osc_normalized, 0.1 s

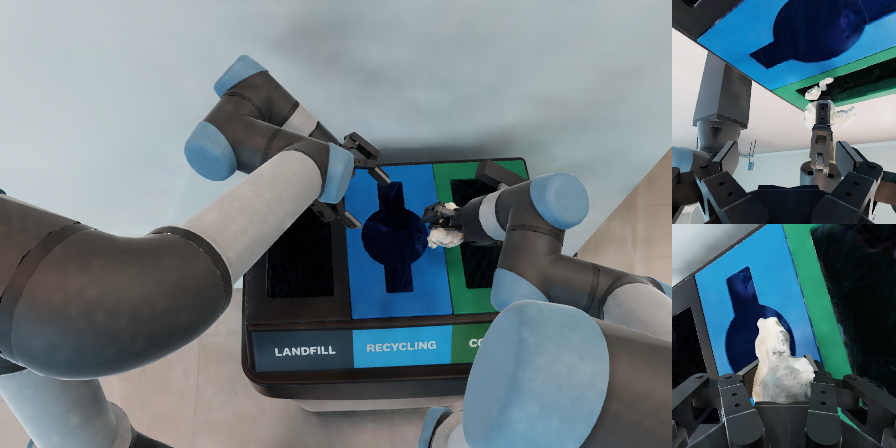R 431 -142 77, 27 38 -89, -24 -86 -44, 34. L 440 -9 172, -45 -69 -57, 84 -54 0, 85. Camera -1 40 1007, 44 1 -90, -2 -100 -2

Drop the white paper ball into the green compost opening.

[0.011, -0.135, -0.035, -0.139, 0.064, 0.108, 1.00, 0.000, 0.000, 0.000, 0.000, 0.000, 0.000, -1.00]
